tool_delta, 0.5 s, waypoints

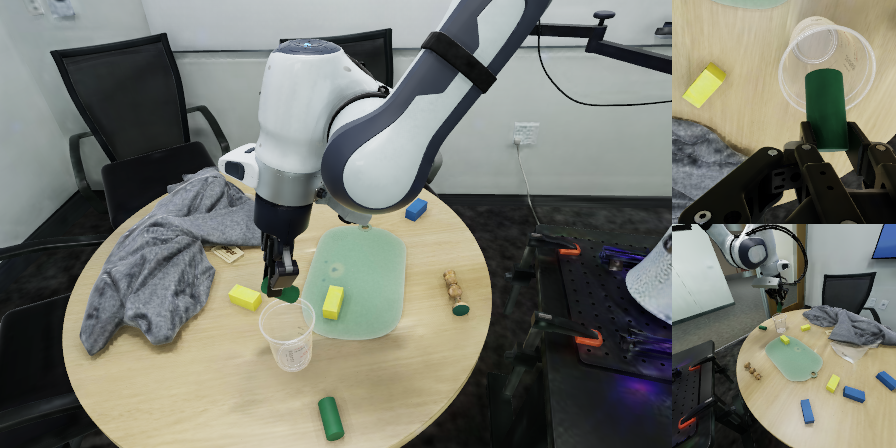R -110 457 415, -22 97 -7, 31 0 -95, 28. Camera 651, -2 64 77, 100 3 0

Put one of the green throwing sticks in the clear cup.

R501510502498497496472
